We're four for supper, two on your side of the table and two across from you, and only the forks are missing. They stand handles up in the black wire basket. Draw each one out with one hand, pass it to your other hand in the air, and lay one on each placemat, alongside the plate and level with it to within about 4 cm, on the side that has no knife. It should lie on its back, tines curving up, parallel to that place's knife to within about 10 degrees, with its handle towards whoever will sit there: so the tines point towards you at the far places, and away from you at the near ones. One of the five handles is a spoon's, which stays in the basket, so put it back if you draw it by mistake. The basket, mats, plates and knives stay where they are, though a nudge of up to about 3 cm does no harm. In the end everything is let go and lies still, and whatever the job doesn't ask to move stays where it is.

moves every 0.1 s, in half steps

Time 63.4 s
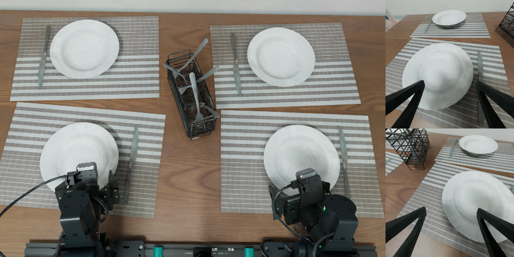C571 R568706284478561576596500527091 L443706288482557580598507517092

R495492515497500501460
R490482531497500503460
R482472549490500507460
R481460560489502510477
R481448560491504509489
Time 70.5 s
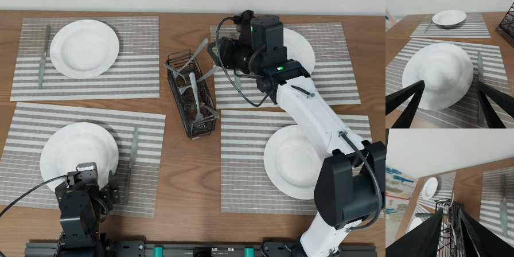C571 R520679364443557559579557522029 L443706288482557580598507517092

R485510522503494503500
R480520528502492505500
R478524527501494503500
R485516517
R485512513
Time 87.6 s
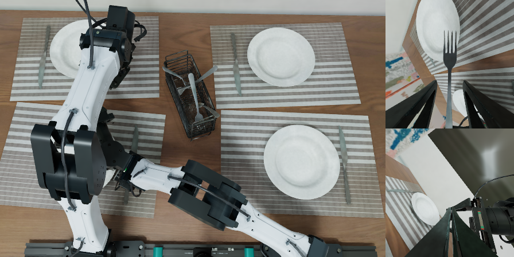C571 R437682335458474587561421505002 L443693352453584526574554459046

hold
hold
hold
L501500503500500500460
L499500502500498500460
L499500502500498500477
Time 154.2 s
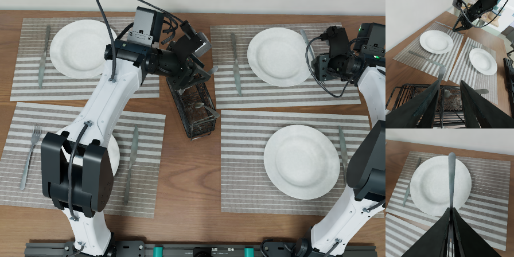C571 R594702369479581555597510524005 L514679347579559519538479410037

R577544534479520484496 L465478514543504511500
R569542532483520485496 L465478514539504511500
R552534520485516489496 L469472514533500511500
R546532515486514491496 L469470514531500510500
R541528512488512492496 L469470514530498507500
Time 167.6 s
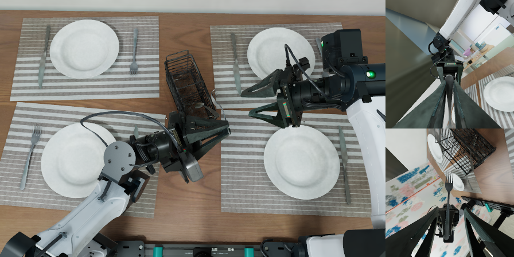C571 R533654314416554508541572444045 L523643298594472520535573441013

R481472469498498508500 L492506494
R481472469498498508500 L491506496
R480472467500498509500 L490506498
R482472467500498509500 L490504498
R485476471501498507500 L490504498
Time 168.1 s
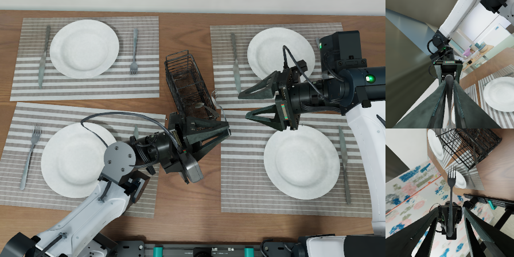C571 R531651312414551507538572442045 L523643297594472520534573441013

R487480476 L490504498
R490484480 L492504498
R490484480 L492506498
R491484481 L493504501
R491484481 L493504501
R491484481 L493504501
R491484481 L493504501
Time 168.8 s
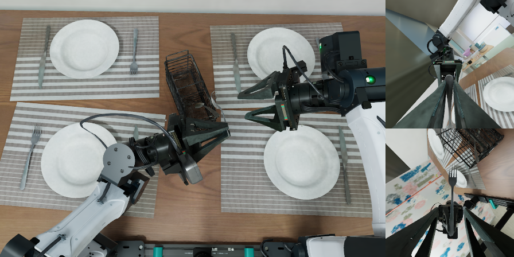C571 R531651312414550506538572441045 L523643297594472520535573441013

R491484481 L493504501
R492486483 L493502501
R496492489 L493502501
R498498495 L495504502
L495504502
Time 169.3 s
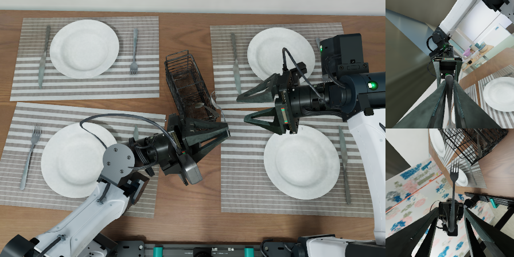C571 R530649309413549506537573443045 L523643297594472520535573441013

L495504502
L495504502
L495504502
L495504502
L495502502
L497502503
L497502503
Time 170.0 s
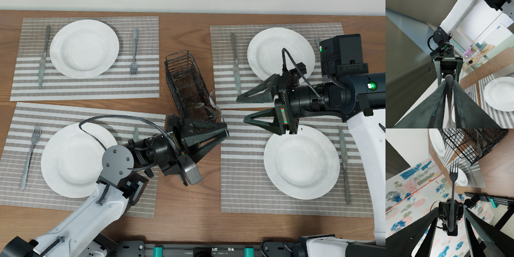C571 R530649309413549506537573443045 L522643297593471522536573441013

L499504502
L499504502
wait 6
R493512506497500503500
R488524512492500507500
R473534512488502508500
R464534510486502507500
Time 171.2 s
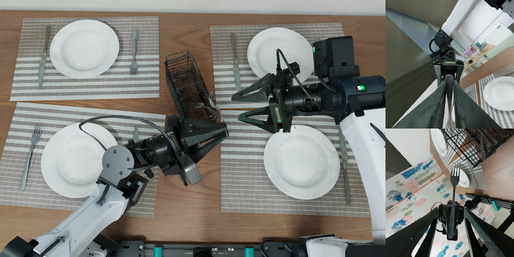C571 R527653311412546506535575444045 L522644297593472522536573441013

R472524503485502504500
R476518500486504502500
R479514503493502501500
R478516499491502500500
R482512501494504499500
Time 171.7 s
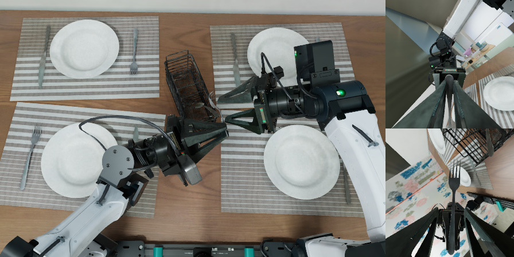C571 R521656312411545504534573441045 L522644297593472522536573441013

R487512500495504497500
R488510501495504496500
R489512504497504497500
R490514507498504495500
R494514504498504495500
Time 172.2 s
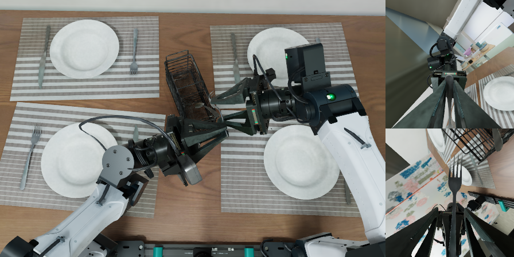C571 R518657311410544503533573440045 L522644297593472522536573441013

R500512504498504495500
R502510505498504495500
R504508506500504496500
R504506506500504496500
R504508506500504496500
R504506506500504496500
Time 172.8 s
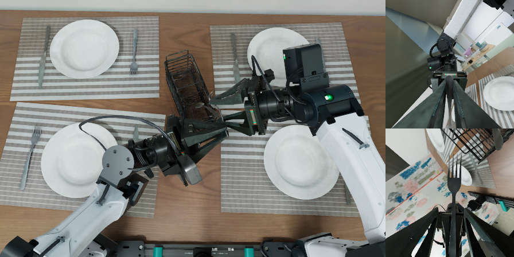C571 R517657311410544503533572439045 L522644297593472522536573441013

R504506506500504496500
R504506506503504495500
R504506506503504495500
R504506506
R505506504
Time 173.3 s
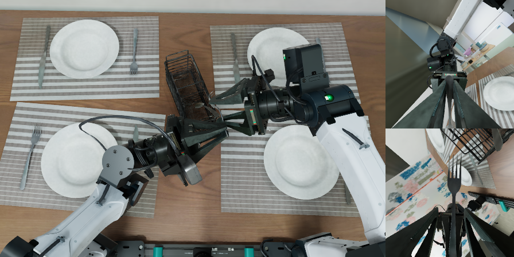C571 R517657311410544503533572439045 L522644297593472522536573441013

R505506504
R505506504
R505506504
R504506506
R502504505
R502504505
R503504503
R503504503
R503504503
R503502503
R503504503
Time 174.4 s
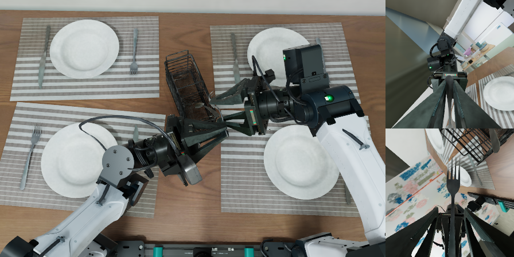C571 R517658311411545504534572439045 L522644297593472522536573441013

R503502503
hold
hold
R501502503501502498460
R501502503500502500460
R501502503500500500479
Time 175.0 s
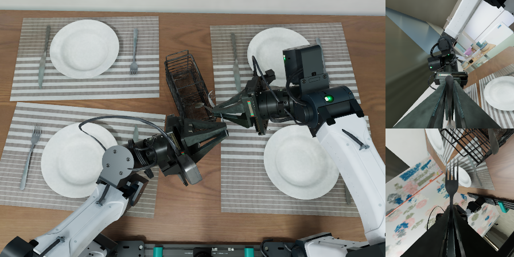C571 R517658312411545504534572439006 L522644297593471523536573442013

R501500503500500500494
R501500503500500500495
R501500503500500500495
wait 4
L490504498500502500527
L478506494500502500527
L471510491500502500520
L467508489
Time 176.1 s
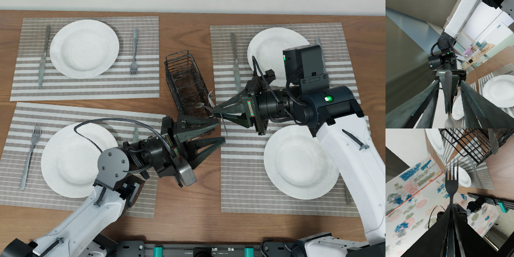C571 R517658312411545504534572439006 L519645296593472522536573442039

L466506488
L466508488
L466504488
L466504488498502499500
R506502501503498493495 L467496491496498498500
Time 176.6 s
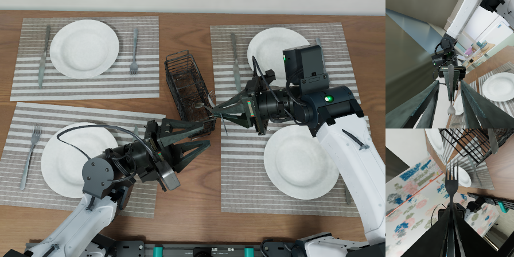C571 R518659311411546504534571439006 L512646295593471523537573443039

R512504499506498487495 L467492491
R523506502517496477495 L469484495496494498500
R533510504527494471495 L472484498495492497500
R540518508533492462495 L473480501495492497500
R546526510537490458495 L472476503495490497500
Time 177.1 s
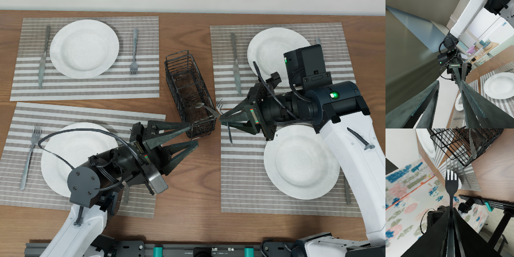C571 R522662308419559503548568444006 L506643294591470528541571443039

R549532509539490454495 L471476504495490497500
R552536507538490451495 L473468501498488495500
R554538503539490450495 L472464503498488495500
R554538498539488450495 L471460504500488496500
R553548489535488448495 L470456508501486494500
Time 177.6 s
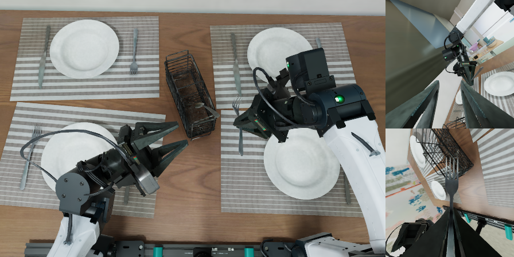C571 R531669309439578512570561461006 L501640294589472536545568442039

R551562484532488446495 L471450506503486495500
R551572486532490446495 L469446505503486493500
R550574488532490446495 L469442505503486493500
R551578486530492445495 L469444505503486493500
R551582484530492445495 L470444504503486493500
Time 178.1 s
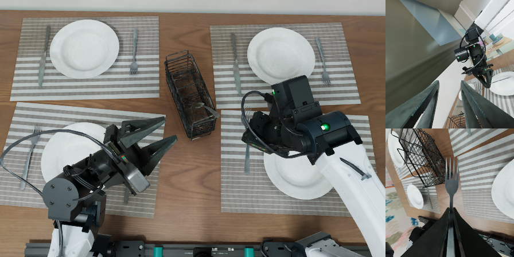C571 R538683305462590523588542479006 L496635294586471543550566445039

R542558491521496459495 L479454503503490493500
R542558491520498461495 L479454503503490495500
R538566494525496461495 L476454504503488495500
R535562487519496465495 L478454505504488495500
R537564486517498464495 L479454503504490495500
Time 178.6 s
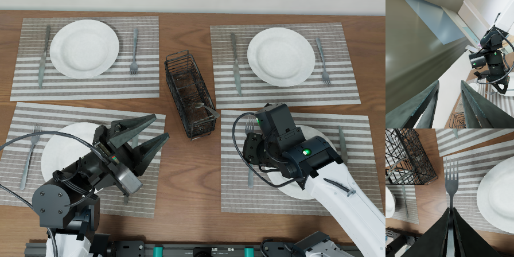C571 R543696302481593532596524488006 L492631294583470547554565447039

R532560493520498467495 L479454503504490495500
R532560488517498468495 L477456502504490495500
R530540492514502475495 L483460499504492495500
R526532497514502480495 L485462500504492495500
R521528499515502483495 L485462500504492495500
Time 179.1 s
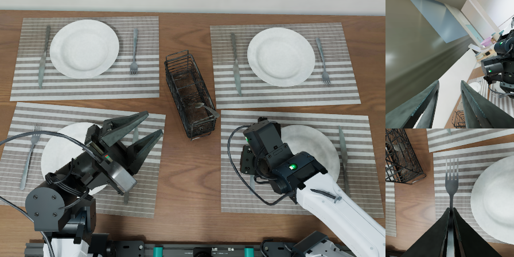C571 R546705301491592538599513492006 L490629294581470551557564448039

R520530494511500481495 L482460501504492495500
R520526494510502483495 L485460500504492495500
R519522498509502486495 L487462500503494497500
R516518499508502488495 L487464499505494498500
R515518496508502488495 L487464499506494496500
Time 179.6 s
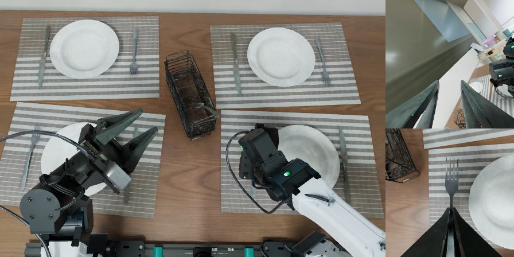C571 R547710300497591542600506494006 L487627295579469554559563450039

R513520495508502488495 L486464498505494498500
R516524494506502487495 L486462498503492497500
R515518496505502489495 L488462497505494498500
R514514498504504491495 L492466494508496497500
R512512499503504493495 L493470497507496499500
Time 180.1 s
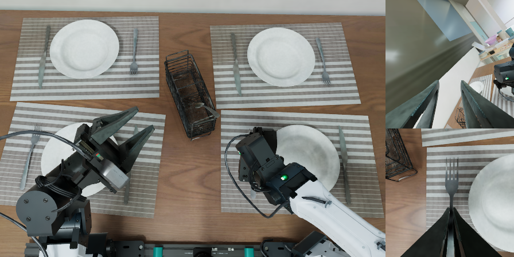C571 R547711299499590544600503495006 L486625295577469556560562450039

R512510499503504493495 L495472497507498499500
R512510497503502495495 L495472497507498499500
R512510497503502495495 L495472496507498499500
R510510498503502495495 L495472496505498498500
R510508498503504495495 L497474497505498498500
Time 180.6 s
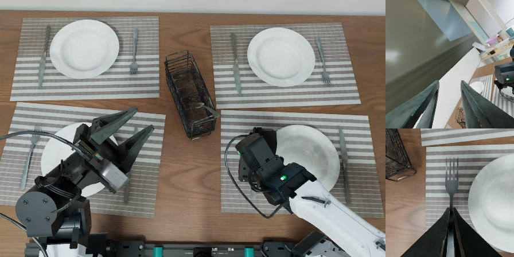C571 R548712299500590544600503495006 L486625295577469556561562451039

R510508498503504495495 L497472497507498499500
R510508498503504495495 L495472496507498499500
R510508498503502495495 L495472496507498499500
R510508498503504495495 L497474497507498499500
R509506500 L497474497507498499500
R507506499 L497472497507498499500
R507506499 L497474497507498499500
